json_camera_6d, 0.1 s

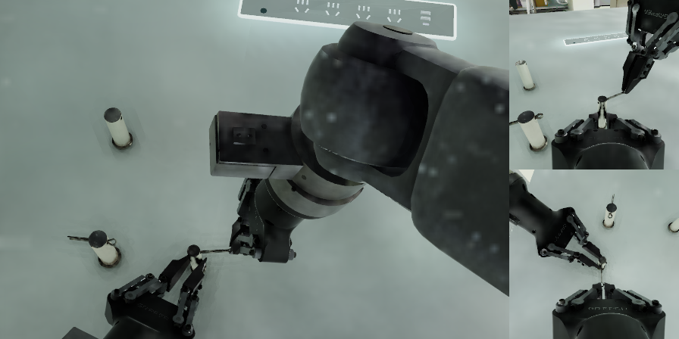R -21 80 665, -34 41 85, -5 -91 42, 5. L -63 99 701, 36 -46 81, 90 39 -18, 13. Camera 706, 0 -42 -91
{"right": {"position": [-0.021, 0.080, 0.665], "rotation": [-0.939, -0.095, -0.330, -0.055, -0.907, 0.417], "gripper": 0.005}, "left": {"position": [-0.063, 0.099, 0.701], "rotation": [0.233, -0.798, -0.556, 0.902, 0.392, -0.183], "gripper": 0.013}}

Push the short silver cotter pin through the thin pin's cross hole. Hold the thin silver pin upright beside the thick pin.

{"right": {"position": [-0.022, 0.081, 0.665], "rotation": [-0.938, -0.095, -0.334, -0.057, -0.907, 0.417], "gripper": 0.000}, "left": {"position": [-0.063, 0.099, 0.701], "rotation": [0.234, -0.798, -0.556, 0.901, 0.392, -0.184], "gripper": 0.000}}
